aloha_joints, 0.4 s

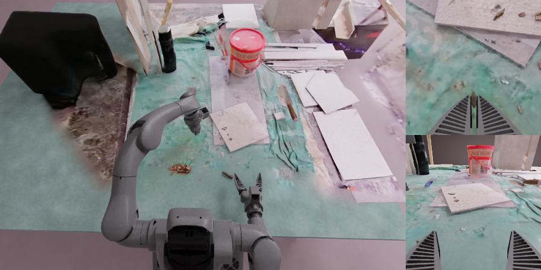R joints -127 3 9 -163 4 -17 7, 342 -259 68, 93 1 -36, 2 -100 3, 119. L joints -69 -3 140 -61 -112 56 -23, 603 28 63, 16 -5 -99, -81 -57 -11, 9. Camera -88 -44 1187, 52 2 -86, 3 -100 -1
[-1.205, -0.051, 2.443, -1.071, -1.962, 0.982, -0.405, 0.08, -2.218, 0.057, 0.157, -2.837, 0.074, -0.292, 0.118, 0.99]

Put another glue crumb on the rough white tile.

[-1.191, -0.075, 2.393, -1.084, -2.007, 0.883, -0.252, 0.05, -2.218, 0.057, 0.157, -2.837, 0.074, -0.292, 0.118, 0.99]
